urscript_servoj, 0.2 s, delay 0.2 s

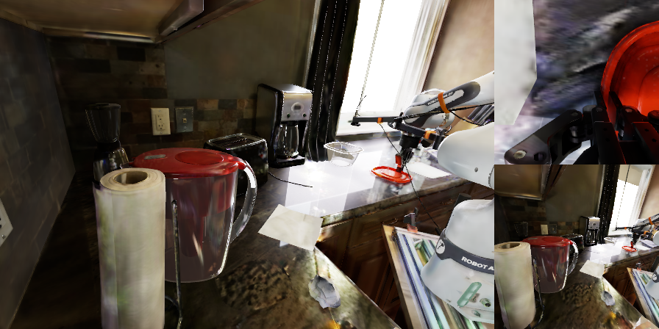R joints -140 46 58 -107 -44 126 -26, 628 15 18, -1 2 -100, -81 59 2, 10. Camera -614 356 425, 88 30 -37, 35 -94 5
servoj([-2.4437, 0.7971, 1.0072, -1.8649, -0.7710, 2.1939, -0.4555])
rq_move(226)

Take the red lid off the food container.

servoj([-2.4243, 0.7905, 0.9913, -1.8536, -0.7789, 2.1936, -0.4456])
rq_move(255)
